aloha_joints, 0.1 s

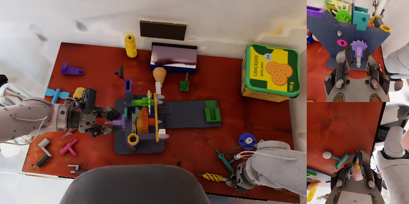R joints 75 -71 -106 -137 170 23 -4, 206 -299 17, -11 11 -99, -98 17 13, 6. L joints -44 -60 82 -100 17 -37 60, 378 94 135, 0 -96 -26, -98 -4 17, 35. Camera 167 -24 852, 37 0 -93, 0 -100 0
[-0.771, -1.055, 1.435, -1.754, 0.297, -0.639, 1.051, 0.29, 1.315, -1.233, -1.844, -2.391, 2.961, 0.397, -0.078, 0.05]

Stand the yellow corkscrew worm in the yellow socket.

[-0.792, -1.022, 1.462, -1.743, 0.344, -0.668, 1.073, 0.30, 1.325, -1.198, -1.836, -2.393, 2.958, 0.393, -0.114, 0.00]
